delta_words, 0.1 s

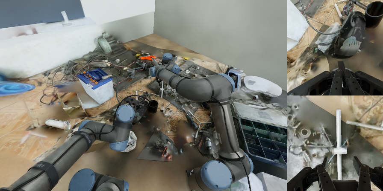R 190 831 915, 0 100 0, -99 0 16, 59. L -102 702 475, -9 84 53, 94 25 -23, 0. Camera 894, 1 73 68, 100 -1 0

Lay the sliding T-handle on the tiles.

R down 7 L right 0 close 1
